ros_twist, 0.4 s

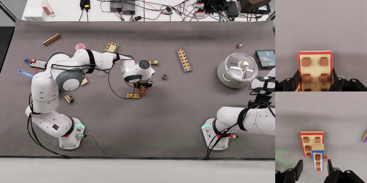R 110 -789 91, -50 -1 -87, 4 -100 0, 54. L 304 3 40, -3 1 -100, 0 -100 -1, 64. Camera -154 26 1214, 34 1 -94, 1 -100 -1

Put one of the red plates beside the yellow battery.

right_twist: {linear: {x: 0.000, y: 0.000, z: 0.000}, angular: {x: 0.00, y: 0.00, z: 0.00}}
right_gripper: {position: 0.053}
left_twist: {linear: {x: 0.004, y: -0.008, z: -0.012}, angular: {x: -0.01, y: -0.04, z: 0.01}}
left_gripper: {position: 0.023}
